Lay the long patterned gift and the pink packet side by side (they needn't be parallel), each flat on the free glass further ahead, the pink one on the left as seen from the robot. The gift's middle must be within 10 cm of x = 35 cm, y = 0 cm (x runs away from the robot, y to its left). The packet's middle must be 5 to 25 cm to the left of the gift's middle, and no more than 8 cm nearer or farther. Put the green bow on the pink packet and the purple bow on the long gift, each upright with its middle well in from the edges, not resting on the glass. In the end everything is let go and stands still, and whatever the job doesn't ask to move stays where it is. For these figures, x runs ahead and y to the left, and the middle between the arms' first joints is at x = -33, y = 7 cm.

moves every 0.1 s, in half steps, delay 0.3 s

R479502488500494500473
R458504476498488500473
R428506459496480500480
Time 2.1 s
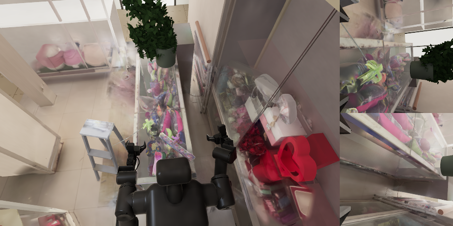C557 R574804406473559576594500534107e570801295 L433802393505527596600501495107e436799256

R413508447496476498495e522498456
R401510442498472498500e525496452
R400510438496472498500
R398510438496472498500
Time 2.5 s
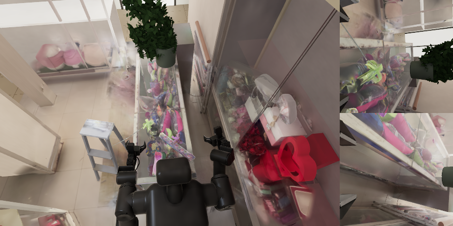C557 R563804401465560572590500543081e571801291 L433802393505527596600501495107e436799256

R398510438496470498500
R400514438496470498500
R399516440496472498500
R413520447498476498500
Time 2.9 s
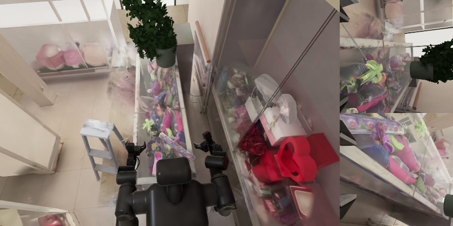C557 R543806389453562563580500560081e574801283 L433802393505527596600501495107e436799256

R426524455498480498500
R455532469498488498500e512496483
R472534481498492498500e514494483
R491524489
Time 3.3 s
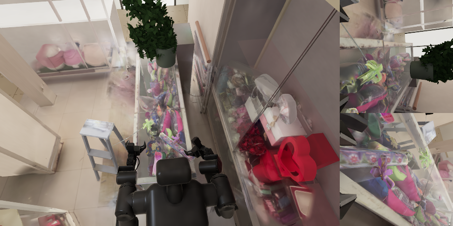C557 R524809378443564552568500574081e575800279 L433802393505527596600501495107e436799256

R497510494
hold
hold
hold
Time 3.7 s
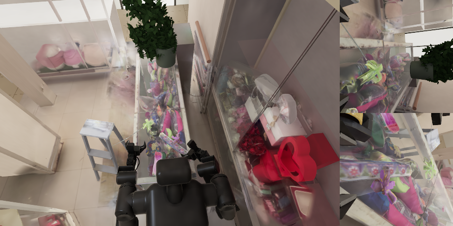C557 R519813375441565549564500577081e576799276 L433802393505527596600501495107e436799256

R498506502
R498510504
R496512504
R498506502
R498506500500498502500e514496501
R496508502e518496504
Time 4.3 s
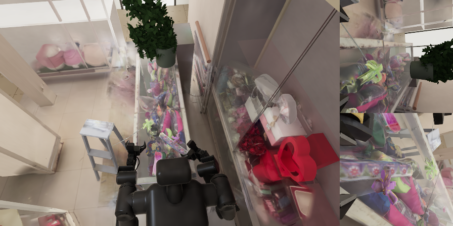C557 R519815375442565549564500577081e577799276 L433802393505527596600501495107e436799256

R502512504
R500508502
R500508502
R498510502
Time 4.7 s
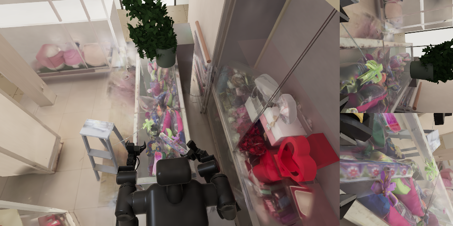C557 R518816375440564548563500578081e578799276 L433802393505527596600501495107e436799256

R498512502e512498505
R498506502e515496508
R502508502
R500508502
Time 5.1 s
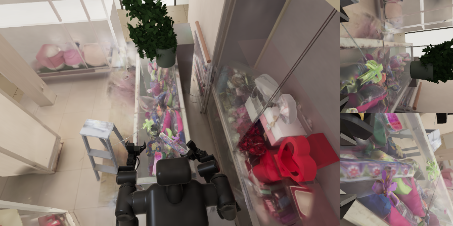C557 R518818376440564548563500578081e578799276 L433802393505527596600501495107e436799256

R500512500
R500512500
R500512500e512496501
R500510500e514496503
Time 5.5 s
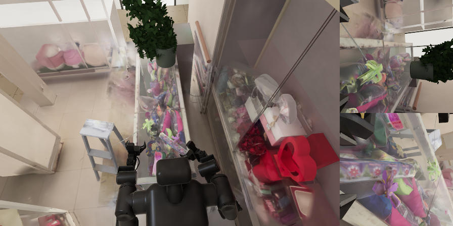C557 R518819376441564548563500578081e580799277 L433802393505527596600501495107e436799256

R504512500
R502512500
R502514500
R500512500
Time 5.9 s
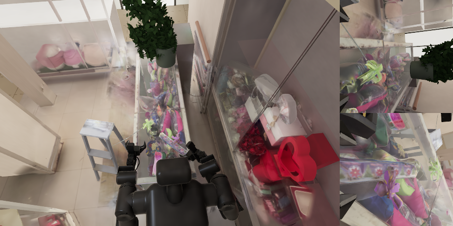C557 R517822376440564548563500578081e581798276 L433802393505527596600501495107e436799256

R500512500
R500512500
R500512500e512496501
R500512498e514496503
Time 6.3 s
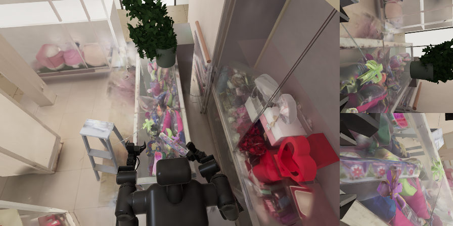C557 R518824376441564548563500578081e582798275 L433802393505527596600501495107e436799256

R502512500
R500512498
R500512498
R500512498
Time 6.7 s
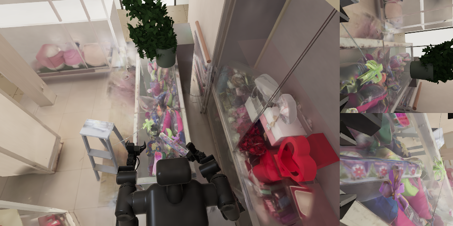C557 R518826376441564549563500577081e583797275 L433802393505527596600501495107e436799256

R500500500
R500500500500500500500
hold
hold
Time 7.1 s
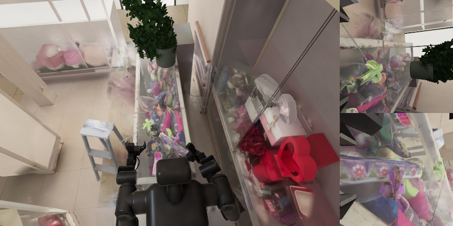C557 R517827376440564549563500578081e583797275 L433802393505527596600501495107e436799256

R500494500
R500488500
R500488502500500500460
R500492502502500500460
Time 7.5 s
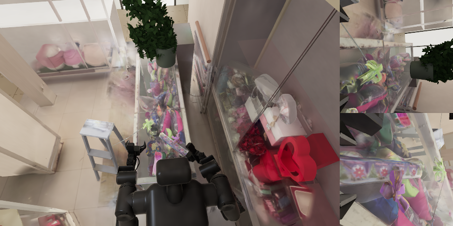C557 R517827376440564549563500578081e583797275 L433802393505527596600501495107e436799256

R500496502502500500460
R500500500500500500460
R500500500500500500460
R500500500500500500460
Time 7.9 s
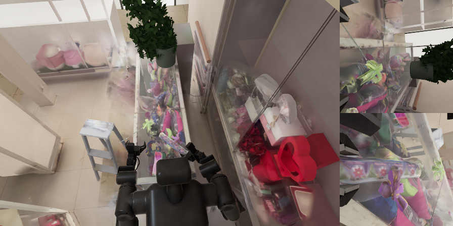C557 R517826376440564549563500578050e583797275 L433802393505527596600501495107e436799256

R500500500500500500460
R500484500
R500468500
R498444502
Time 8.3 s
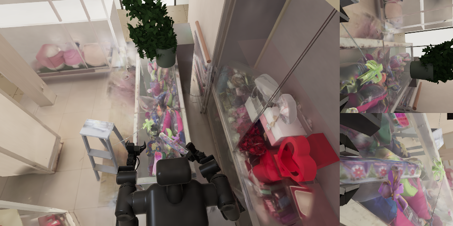C557 R517826376440564549563500578049e583797275 L433802393505527596600501495107e436799256

R498428504
R495448506
R497478506
hold
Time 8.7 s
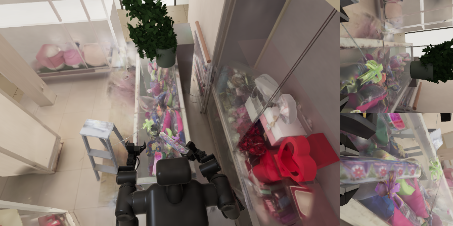C557 R518821376441565548563501577049e583797277 L433802393505527596600501495107e436799256

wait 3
R495486506509502509490
R495474512516504518490
R488480541511522515490
R481488572505538511490
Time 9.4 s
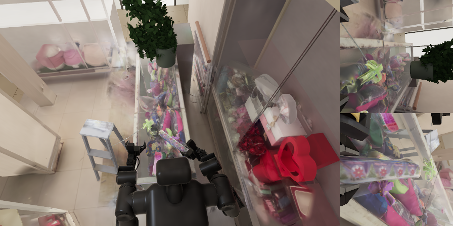C557 R517814377440562550563499578049e582798280 L433802393505527596600501495107e436799256

R461486595501544506490
R456494606496548500490e387516589
R447488611494548499490e410502616
R451488614494550499490
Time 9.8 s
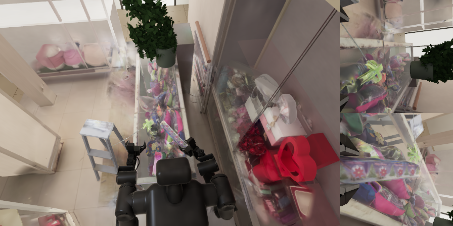C557 R515811388447554566577499564049e571800279 L433802393505527596600501495107e436799256

R456488618492552497490
R460492627490558497490e479458657
R459494637488562497490e480440669
R458500639486566499490e475420676
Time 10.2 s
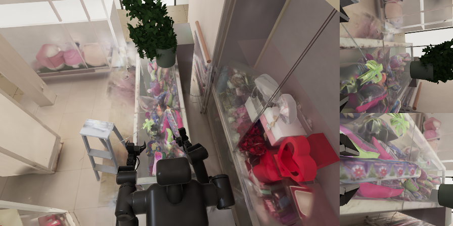C557 R507810407471557577594500535049e556801299 L433802393505527596600501495107e436799256

R470528620486558497490e474422646
R481552593490542495490e475428610
R490556545496518496490
R496550516
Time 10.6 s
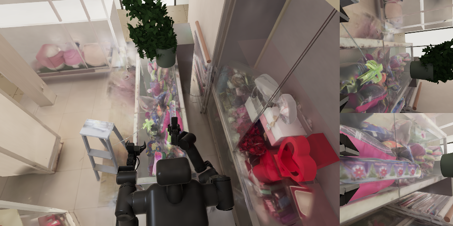C557 R500810426495561579600502505049e553794320 L433802393505527596600501495107e436799256

R498542502
R496534498e511492511
R498520498e513492513
R506506503
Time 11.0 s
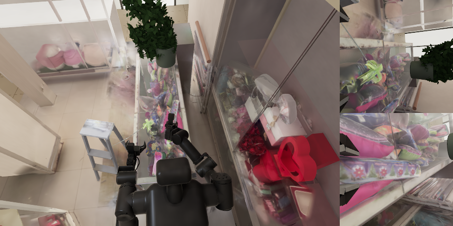C557 R498822438511564576599501485049e550786333 L433802393505527596600501495107e436799256

R502498502500500498528
R500500500500500498528
R500500500500500500524
R500502500498500500508
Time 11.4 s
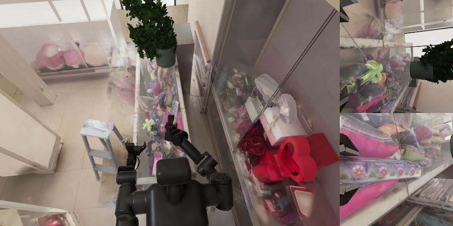C557 R497825438511564576599501486050e551785335 L433802393505527596600501495107e436799256

hold
hold
hold
hold
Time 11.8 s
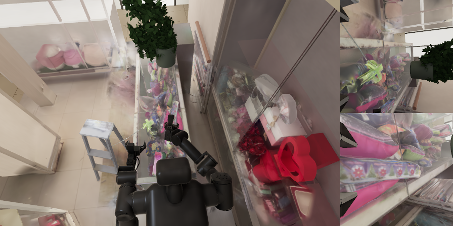C557 R497825438511564576599500486076e551785335 L433802393505527596600501495107e436799256

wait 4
R500476500 L524502502496510500483
R502454498 L548502505494522499483
R518422498504492500500 L577498510492536501487e426492533
R537408494506486501500e575490515 L597500511490546503500e413490552
R574422485510476501500e620492504 L603500514489550509500
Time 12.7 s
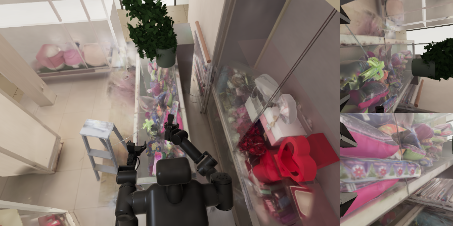C557 R497823437511565575599500486076e553784335 L437803393510529595599500490098e434799258

R595442477512464497500 L607500516489550507500
R614474469510462497531 L609498517489552507500
R616490467510462499531 L607498516489552509500
R618502463508462499522 L607496518491550511500
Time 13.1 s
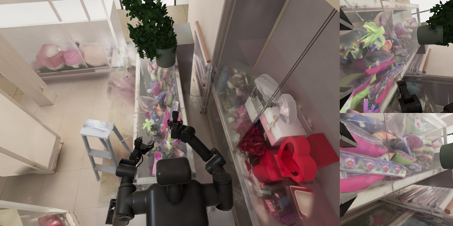C557 R506807435498562578600501501076e569782336 L457805395539537584591500458090e421798268

R616504463508462497506 L607496518493550511500
R606504468508466497500e609450432 L607498518495550512500
R591506471506470499500e584454438 L605500518495550514500
R569506477502480500500 L593506517497544514500
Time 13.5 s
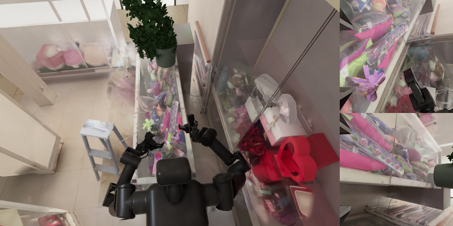C557 R527804428474556578595502531107e599777326 L480806396564547561569499428090e414794288

R554506483502486498500 L583510518499538510500
R525504488502492500500 L557522514499526506500
R511506495 L533528509499514506500
R500504496 L514520503500506504500
